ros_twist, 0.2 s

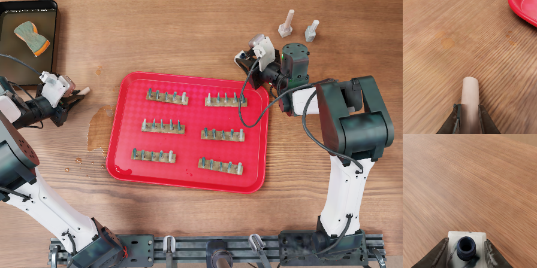R 496 -95 28, 68 61 -41, 66 -75 0, 27. L 404 361 14, 55 -60 -58, -75 -66 -3, 14. Camera 20 34 891, 29 -1 -96, -3 -100 0

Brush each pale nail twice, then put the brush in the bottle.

right_twist: {linear: {x: 0.000, y: 0.000, z: 0.000}, angular: {x: 0.00, y: 0.00, z: 0.00}}
right_gripper: {position: 0.000}
left_twist: {linear: {x: -0.021, y: -0.011, z: -0.014}, angular: {x: -0.12, y: 0.02, z: -0.01}}
left_gripper: {position: 0.000}
